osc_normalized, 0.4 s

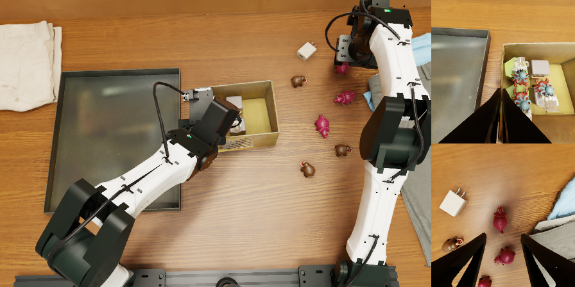R 539 -331 72, 25 -10 -96, -19 -98 6, 58. L 370 62 89, 65 5 -76, 6 -100 -1, 5. Camera 17 29 898, 34 0 -94, -2 -100 -1

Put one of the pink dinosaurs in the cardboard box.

[0.004, -0.007, -0.014, 0.005, 0.003, 0.004, -0.25, 0.000, -0.002, 0.000, 0.000, 0.000, 0.000, 1.00]
